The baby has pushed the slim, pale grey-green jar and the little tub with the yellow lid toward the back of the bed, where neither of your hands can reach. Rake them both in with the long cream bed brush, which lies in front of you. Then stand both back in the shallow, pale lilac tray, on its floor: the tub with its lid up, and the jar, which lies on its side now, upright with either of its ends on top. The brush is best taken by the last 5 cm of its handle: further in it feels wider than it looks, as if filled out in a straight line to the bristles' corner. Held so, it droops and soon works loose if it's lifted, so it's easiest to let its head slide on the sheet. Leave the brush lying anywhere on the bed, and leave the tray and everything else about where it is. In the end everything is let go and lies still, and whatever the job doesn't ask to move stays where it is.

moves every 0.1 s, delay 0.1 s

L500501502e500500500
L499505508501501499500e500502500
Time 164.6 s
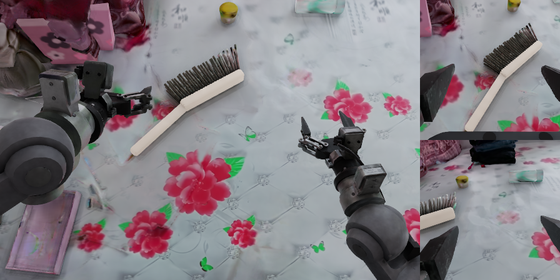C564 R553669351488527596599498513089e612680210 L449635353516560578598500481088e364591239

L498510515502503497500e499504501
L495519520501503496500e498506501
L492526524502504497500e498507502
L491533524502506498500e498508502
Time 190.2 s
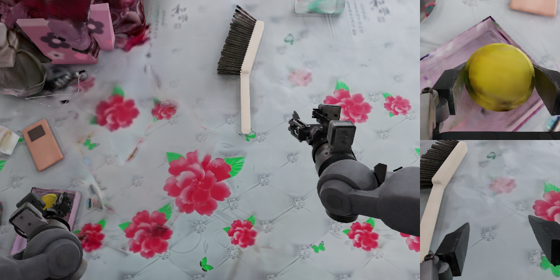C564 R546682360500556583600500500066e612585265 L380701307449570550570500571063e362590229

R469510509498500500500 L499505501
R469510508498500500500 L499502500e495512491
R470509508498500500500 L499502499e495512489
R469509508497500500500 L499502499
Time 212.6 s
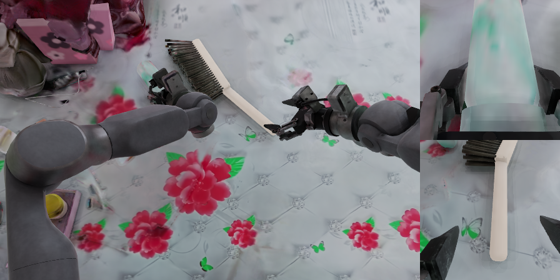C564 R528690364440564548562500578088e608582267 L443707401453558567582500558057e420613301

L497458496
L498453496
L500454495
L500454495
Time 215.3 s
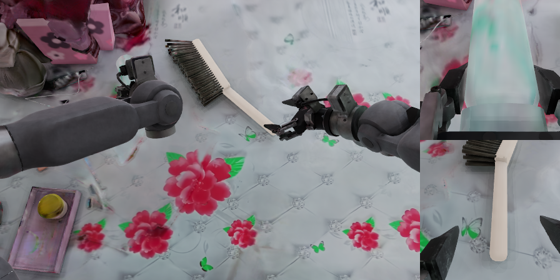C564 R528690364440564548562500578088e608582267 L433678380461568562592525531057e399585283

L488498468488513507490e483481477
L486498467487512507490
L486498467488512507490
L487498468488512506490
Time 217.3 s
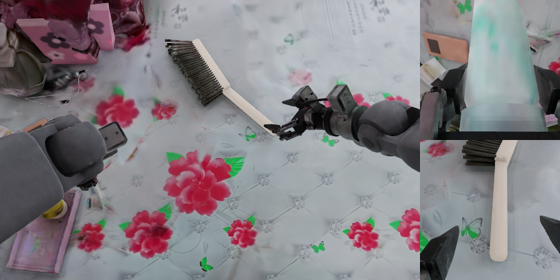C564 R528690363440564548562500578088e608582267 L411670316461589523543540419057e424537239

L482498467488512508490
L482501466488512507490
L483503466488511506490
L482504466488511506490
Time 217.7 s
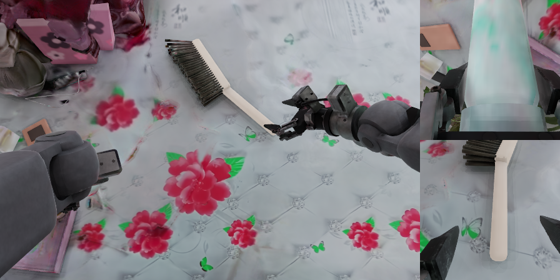C564 R528690363440564548562500578088e608582267 L403669304455588516523528407057e432534235

L481505467488511507490
L480507467488510507490
L481508470489509505490e490501498
L484507474491507504490e483502498
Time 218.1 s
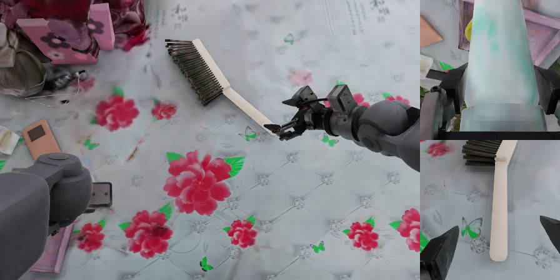C564 R528690363440564548562500578088e608582267 L395671293448585510504514401057e434534233

L488507479493506503490
L493505487496503502490
L494504489496502501490e489502500
L493504490496503502490e487502500
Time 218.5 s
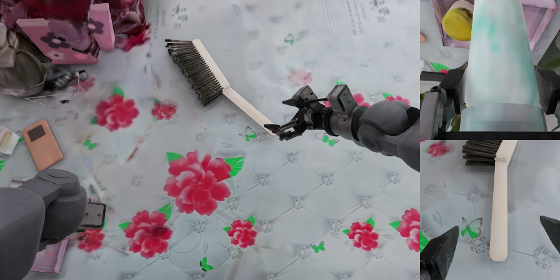C564 R528690363440564548562500578088e608582267 L391672288445583508496507400057e430534232

L494505488497502501490
L495504489497502501490
L495504491497502501490
L495504492497502501490e492502501
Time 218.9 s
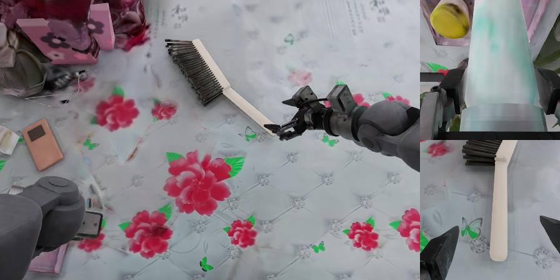C564 R528690363440564548562500578088e608582267 L389673285444582507493504400057e428535232

L495504491497501501490e490502501
L496504491497501501490
L497503494
L499502495
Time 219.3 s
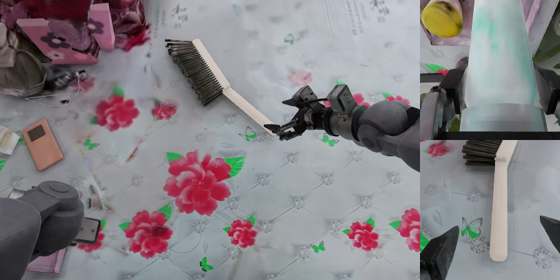C564 R528690363440564548562500578088e608582267 L388674283442582506490501400057e426535232

L500502497
L500501497
L500501497
L500501497
L500501498
hold
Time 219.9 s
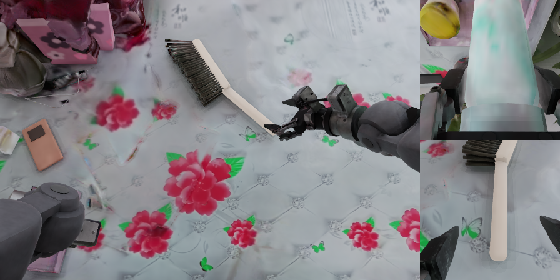C564 R528690363440564548562500578088e608582267 L388675282442582506490500400057e426535233

hold
L492502500
L485504501
L478508502
L473510502
L483507501
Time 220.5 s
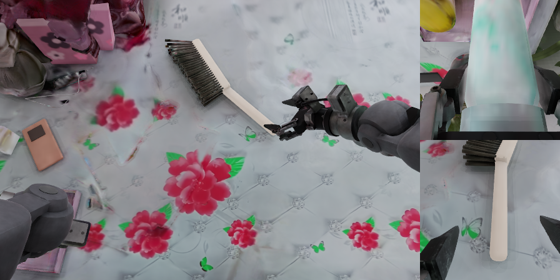C564 R528690363440564548562500578088e608582267 L379677283442581506490500401057e423536236

L492512501
L495518502e487508518
L495516500
L497513501
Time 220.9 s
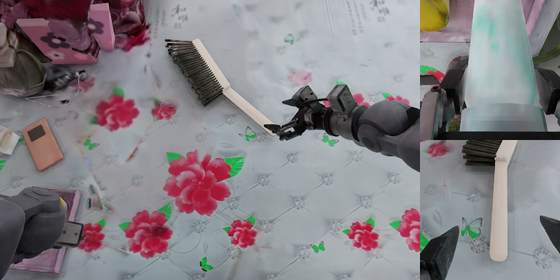C564 R528690363440564548562500578088e608582267 L377683282442582505491500400057e419539241

L498512502
L500511501e504504515
L501507501e508501511
L499505501
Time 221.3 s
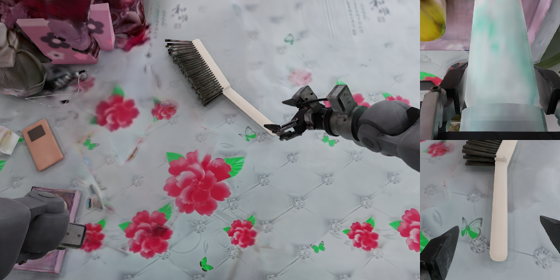C564 R528690363440564548562500578088e608582267 L376687283442582505490500400057e418541246

L499507501
L500508501
L500508501e506503511
L501506502e509501510
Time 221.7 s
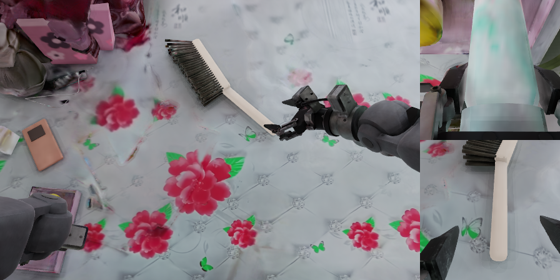C564 R528690363440564548562500578088e608582267 L376690283443582505491500400057e419542250

L499502501
hold
hold
hold
L500500501500500499531
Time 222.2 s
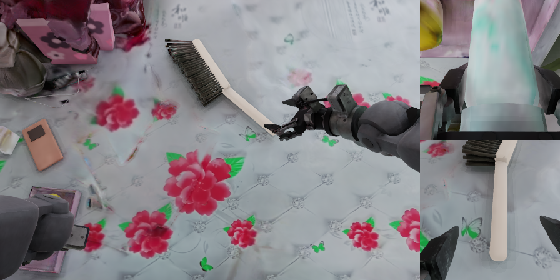C564 R528690363440564548562500578088e608582267 L376690283442581505491500400057e421542252

L500500501500500499531
L500500501500500500528
L500500501500500500511
hold
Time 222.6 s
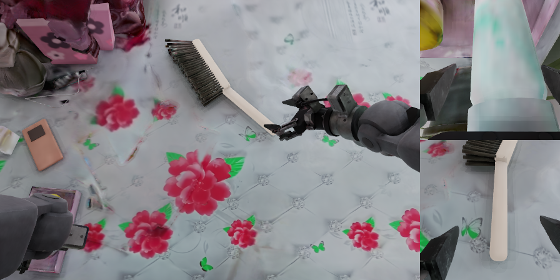C564 R528690363440564548562500578088e608582267 L376690283443582505491500400087e421542251

hold
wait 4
L506496500
L511491500
L518485500
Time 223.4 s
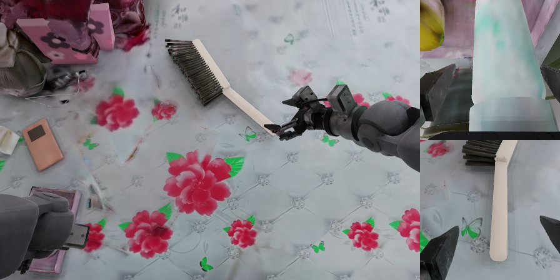C564 R528690363440564548562500578088e608582267 L378689283443582505491499400087e422541249

L523482499
L528480503
L531480507
L524484509
